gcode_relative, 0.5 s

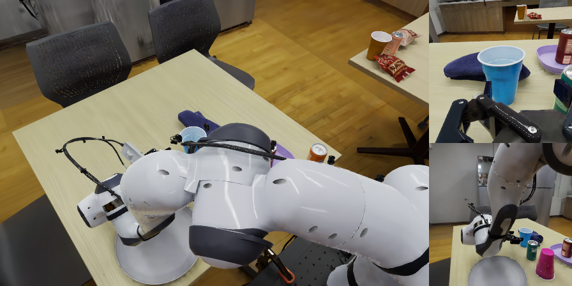R 609 75 110, 12 -97 -22, -99 -12 -5, 88. Camera 79 390 907, 48 -42 -77, -66 -75 0

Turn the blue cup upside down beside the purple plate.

G91 G1 X4.8 Y-8.0 Z-8.2 A-1.1 B2.2 C1.2 S88.0
